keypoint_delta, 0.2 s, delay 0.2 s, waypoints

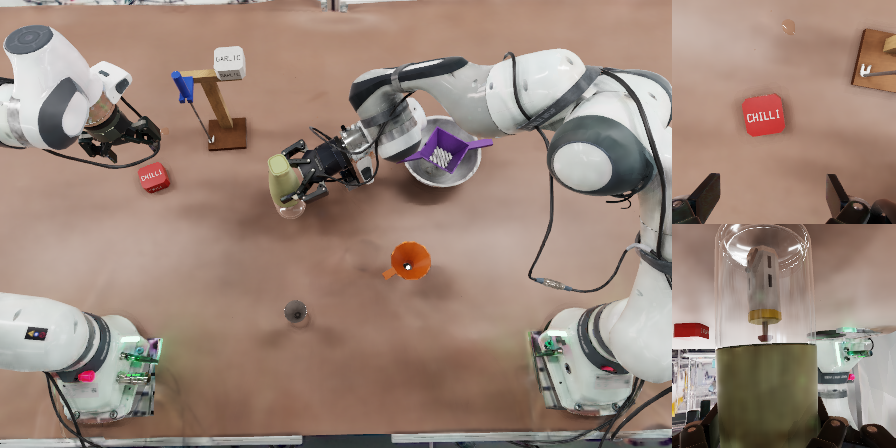R -137 919 413, -89 23 -40, 41 0 -91, 68. L -445 874 470, 2 100 0, 97 -2 26, 84. Camera 1055, -1 94 33, 100 1 0

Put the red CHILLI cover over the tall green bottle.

R501500501516501462483501535 L486535518489503506502499494
